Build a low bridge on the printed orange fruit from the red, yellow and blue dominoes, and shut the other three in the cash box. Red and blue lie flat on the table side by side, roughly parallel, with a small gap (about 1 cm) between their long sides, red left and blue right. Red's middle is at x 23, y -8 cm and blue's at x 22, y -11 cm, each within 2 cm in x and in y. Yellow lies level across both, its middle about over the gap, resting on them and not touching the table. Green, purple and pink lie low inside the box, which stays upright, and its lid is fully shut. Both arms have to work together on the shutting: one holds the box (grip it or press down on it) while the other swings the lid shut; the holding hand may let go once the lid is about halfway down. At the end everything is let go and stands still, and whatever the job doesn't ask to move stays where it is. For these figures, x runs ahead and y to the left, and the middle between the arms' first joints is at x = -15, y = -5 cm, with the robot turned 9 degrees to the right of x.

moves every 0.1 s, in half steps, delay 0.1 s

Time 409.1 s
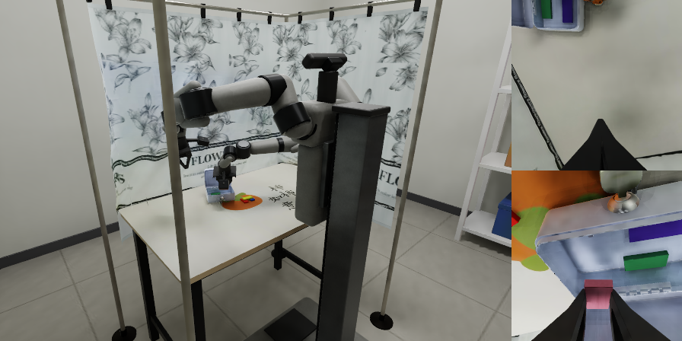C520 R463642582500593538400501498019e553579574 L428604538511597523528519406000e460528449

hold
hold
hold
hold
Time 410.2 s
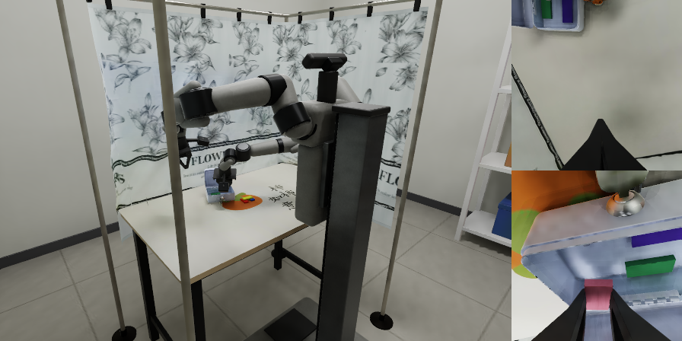C520 R461646583498592539400498498019e552579573 L428604538511597523528519406000e460528449

R506542492
R516542490497500495490
R520538485495500493514
R519528487495498493510e500496500
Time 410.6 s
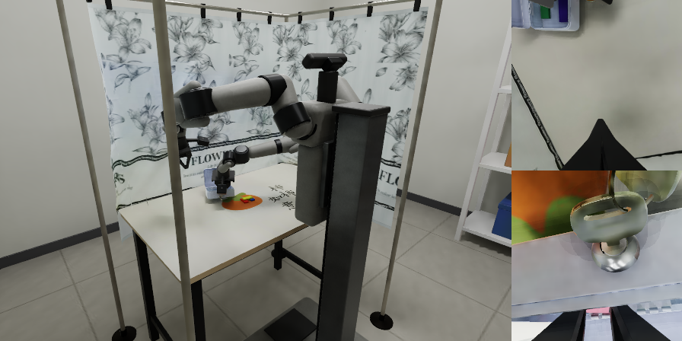C520 R462651583499592539400499499020e550578573 L428604538511597523528519406000e460528449

R502504494498498499507e495484506
R499494502
R500480500
R501466498
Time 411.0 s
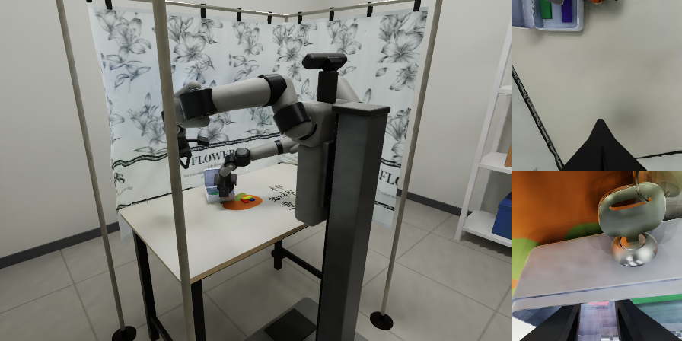C520 R463651582499593538400499498028e551577574 L428604538511597523528519406000e460528449

R500434497
R504416498500498500500
R512424479500484521472e548450545 L503500513
R525442461501470540472e584458549 L504500527
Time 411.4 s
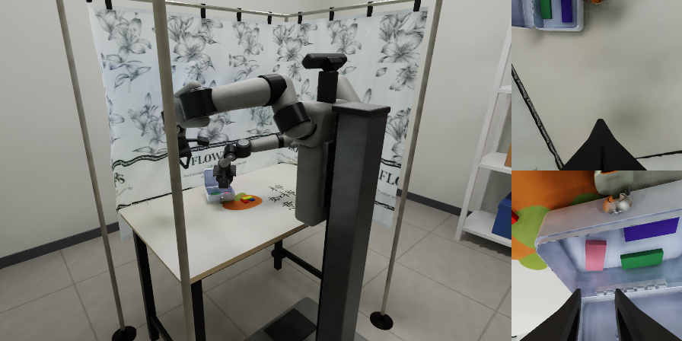C520 R461635580490592538401492493015e557573578 L428604538511597522528518406000e460529451

R542482449501462545486 L510500563
R546504455501464548500 L518500594
R533534473501478530500 L521500612
R525554489499492510500 L523498616
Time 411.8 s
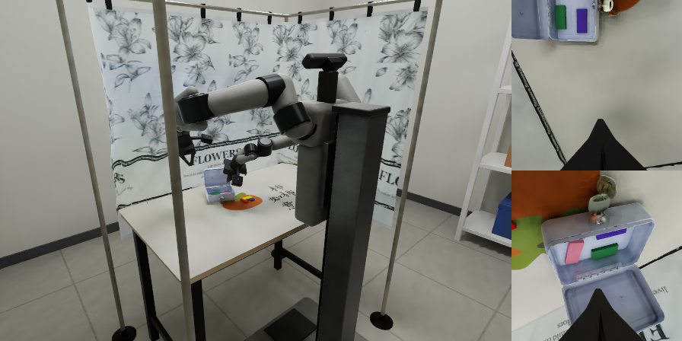C520 R468634570454583532412463469000e571570583 L432604553512597522529518406000e457534459

R506542500 L522498617
R504528495 L525498617503500500500
R502518491 L525512617
R502510494 L525524617
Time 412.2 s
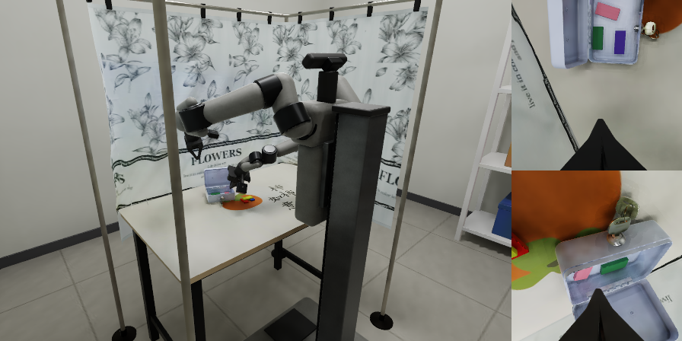C520 R468639570453582532413462469000e574573583 L435605575511597523529519406000e455543476

R501506496 L526550613e516568605
R503504497 L529568608e526572606
R503504497 L526566572
R503504497 L525548542
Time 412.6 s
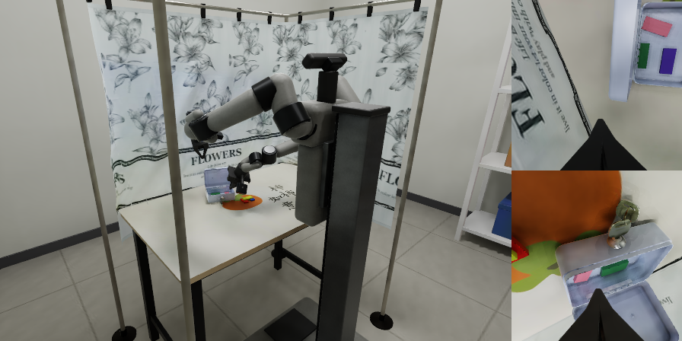C520 R468639570453582532413462469000e573573583 L439615594512597523529519406000e457552493

R503504497 L509516521
L497500510
L496498505
L494500500
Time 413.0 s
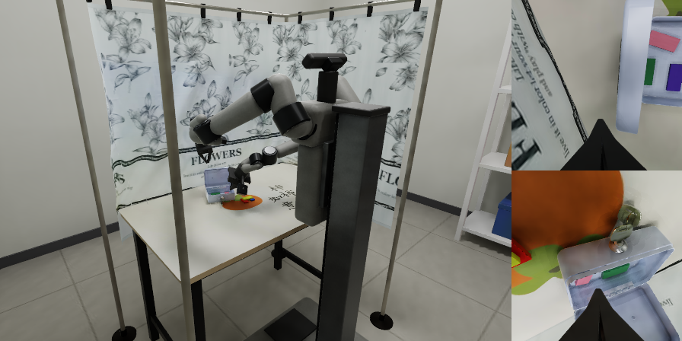C520 R468640570453582532413462469000e573573582 L440618595512597522529518406000e459555497

hold
hold
hold
hold
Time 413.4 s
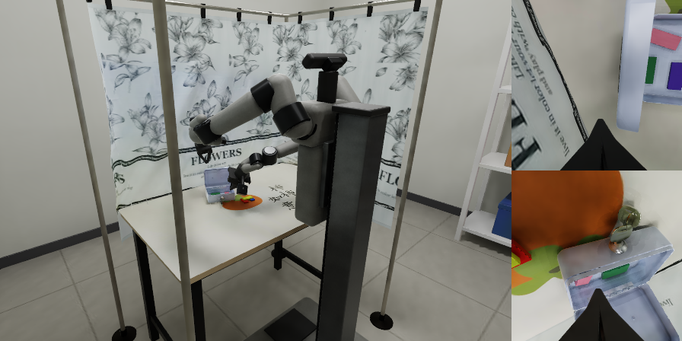C520 R468640570453583532413462469000e573573582 L440618596512597523529518406000e459555497

R500504500500498500500 L500498506
R500506500500496500500 L502500510
R502514501 L507506516501498498500
R503520500500494497500 L512512520
R504524498 L508530515500498500500
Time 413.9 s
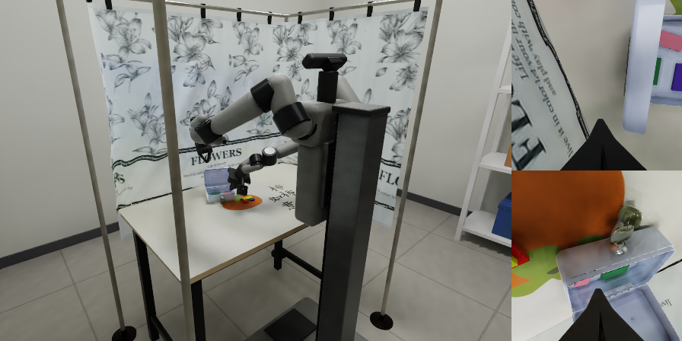C520 R468642571452582531414462467000e573573582 L440618598511597523529519406000e460556499

R503522497 L505544507
R504520493 L506552500
R505520494 L505552497
R504512493 L507532498
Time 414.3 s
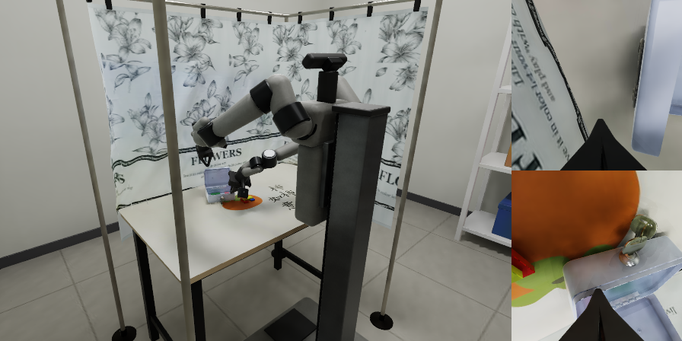C520 R468645570452582531414463466000e573574582 L440626599510597523530519407000e461558501

R504508495 L507516501
R507508495 L504506501
R507508495 L504504501
R505508494
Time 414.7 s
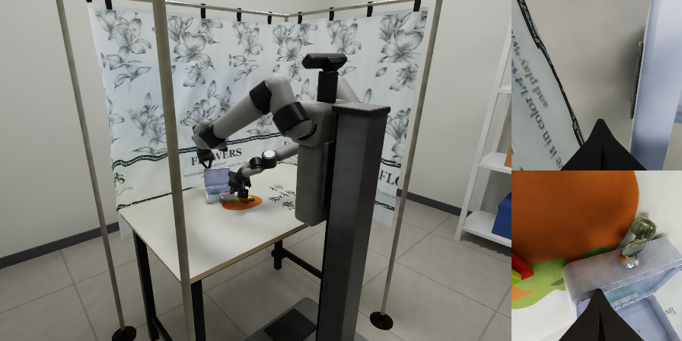C520 R468645570452582531414462466000e573574582 L441627599511597523530519407000e462560502

R505508494
R507508495
R507508495
R505508497
R505508494
R507508495
R507508495 L503502487
R507508495 L506504474
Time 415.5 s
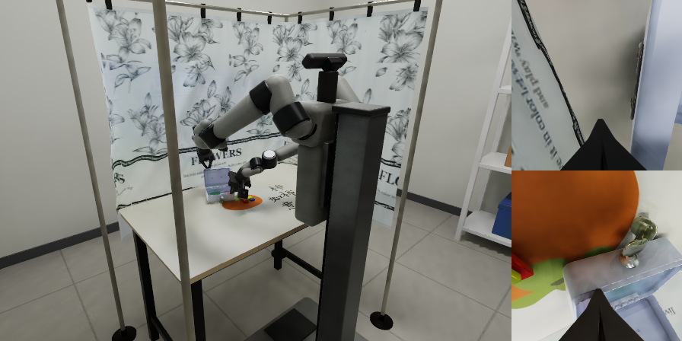C520 R468645570452582531414462466000e573574582 L441627599511597524530520407000e461560500

R505508494 L509500461
R505508494 L503496453
R505508494 L505490447
R507508495 L506488443
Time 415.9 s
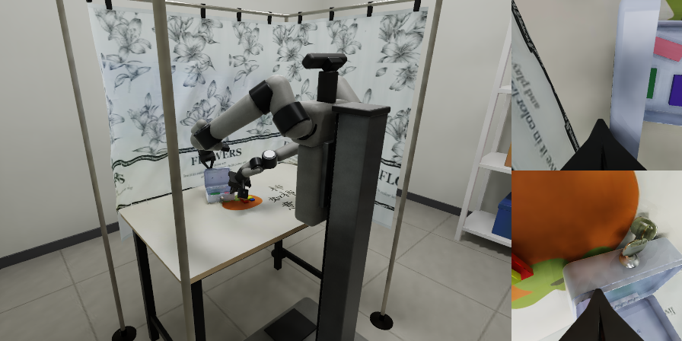C520 R468645570452582531414462466000e573574582 L444625593511596524529520407000e459558493

R507508495 L506496443
R507508495 L505500447
R504508495 L505508450
R504508495 L507514451
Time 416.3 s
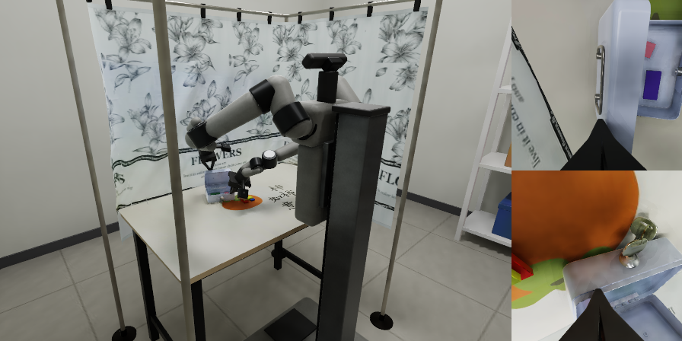C520 R468645570452582531414462466000e573574582 L446624584511596525529521407000e456556484

R505508497 L506518458
R505508497 L505518463
R505508497 L506514471
R505508497 L505512478
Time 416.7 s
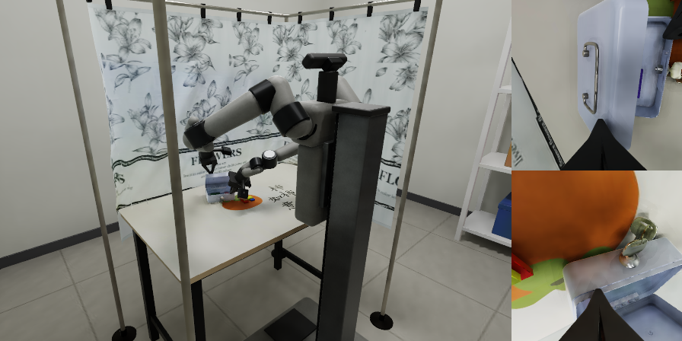C520 R468645570452582531414462466000e573574582 L447626578510596524529520407000e455555479

R509498486 L503510484
R511488478 L503508487
R522474471 L503510487
R526456485 L506510487
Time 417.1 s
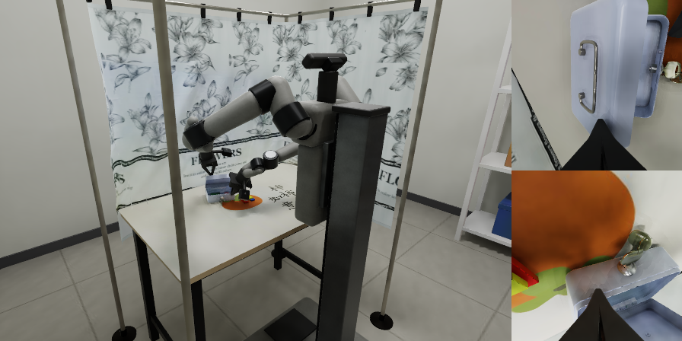C520 R471644565452583528414463466000e575573582 L447627577510596524529520407000e455554477

R550448505502502501540 L508518478
R571446518504502501540 L509522471
R586446528504504501540 L510534464
R586446528503504500540e586444512 L508540462
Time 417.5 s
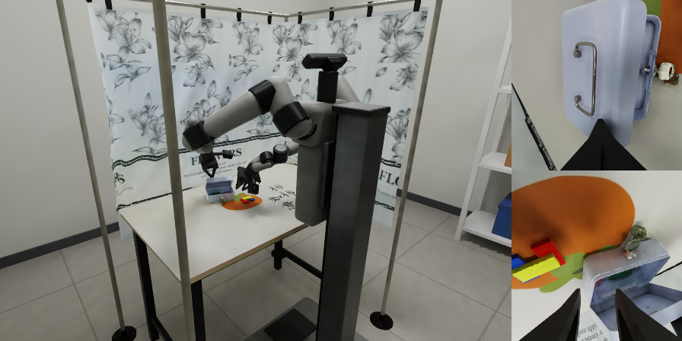C520 R484635564452583528414462466042e584567585 L448630574510596525529521407000e455555475

R562456526504502501540e566454506 L508544465
R540470521504500501534 L509544468
R517484514503500500518 L506536477e503522484
R502484507502500501506 L505528481e502520488
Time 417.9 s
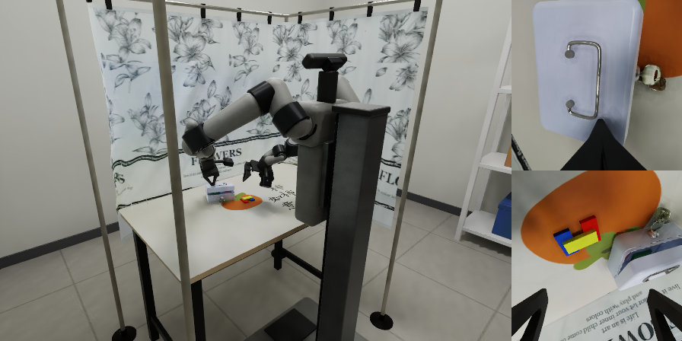C520 R494630567453583530413463467088e594560586 L450638569511596524530520407000e455557473

R496490505 L505520488
R496490502 L499512492
R495490503 L497498495
R495490503 L501488496
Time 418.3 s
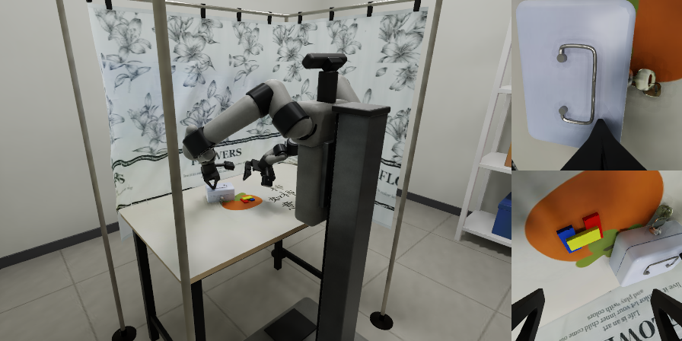C520 R493630567453583530413463467089e595559586 L450639568511596524530520407000e455558471

R496492502e492484504 L491466492498498499540
R497494500e492484504 L483448489498498499540
L447438482499498502540
R500504503 L423442477499500502540
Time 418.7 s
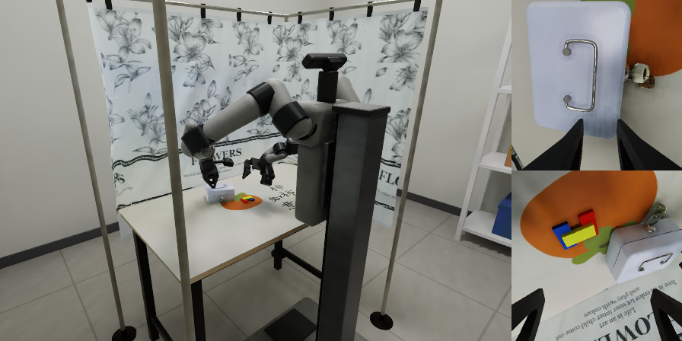C520 R493628567452583530414463466089e594557586 L447632567512596524530520407041e455555470

R502504501 L414454469497500500540
R502502501 L415462465496498502536
L445474475497498500519
L470484486497498500507
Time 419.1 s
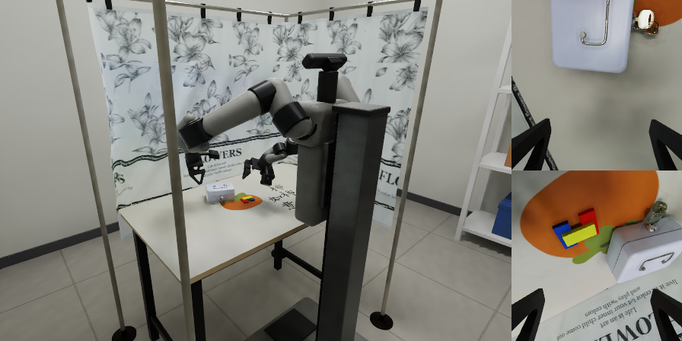C520 R493629567453583530413462467089e594557586 L432624563511596524530520407088e454551467

Re493488502 L492496491
Re493488502 L498500493
R499496502 L498498496
L498498496
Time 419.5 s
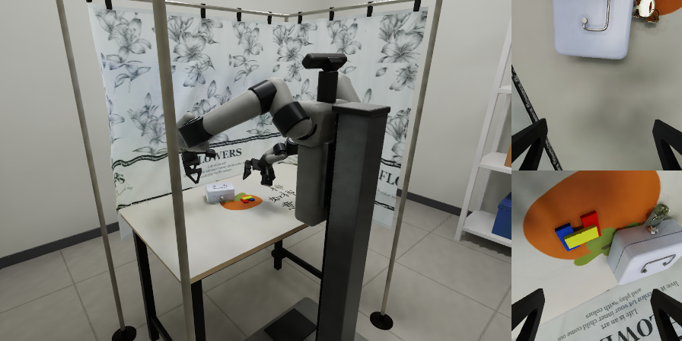C520 R493629567453583530413463467089e593556586 L431623562511597524530519407088e454550467

L498498496
hold
hold
hold
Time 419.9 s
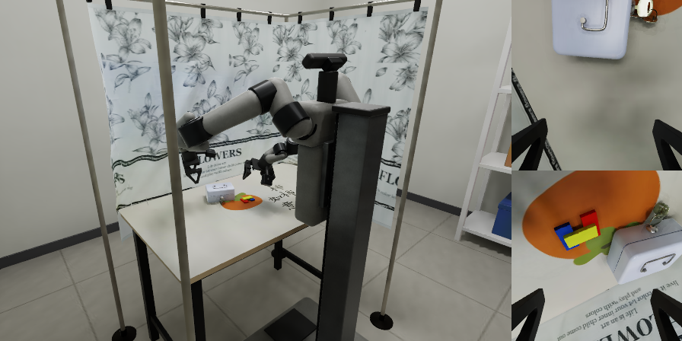C520 R493629567453583530413463467089e593556586 L431623562511597523530519407088e454550467

hold
hold
hold
hold
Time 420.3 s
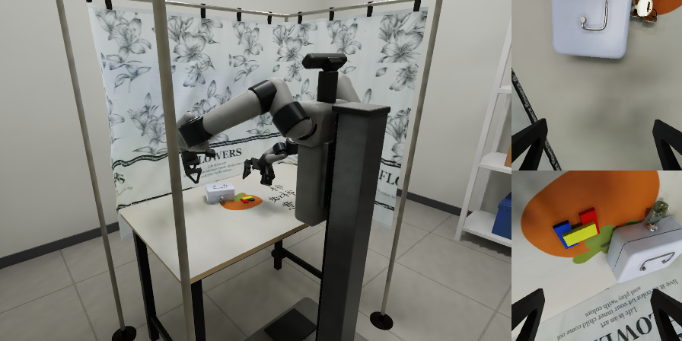C520 R493629568453583530413463467089e593556586 L431623562511597523531519407088e454550467

hold
hold
hold
hold
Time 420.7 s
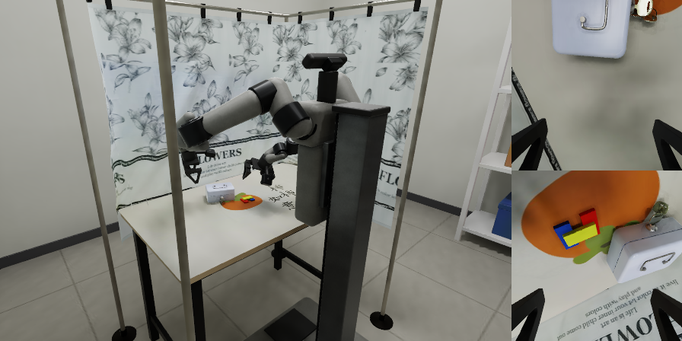C520 R493629567453583530413463467089e593556586 L431623562511597523531519407088e454550467

hold
hold
hold
hold
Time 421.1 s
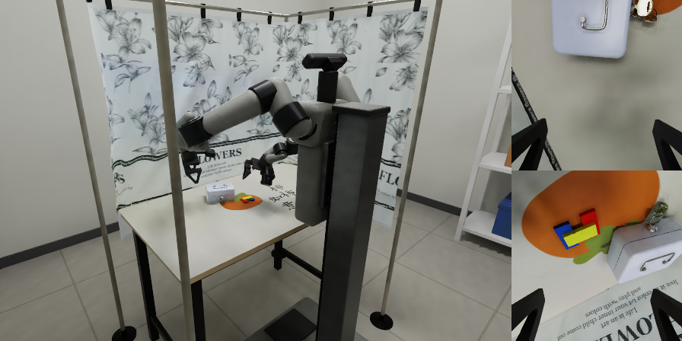C520 R493629567453583530413463467089e593556586 L431623562511597523531519407088e454550467

done
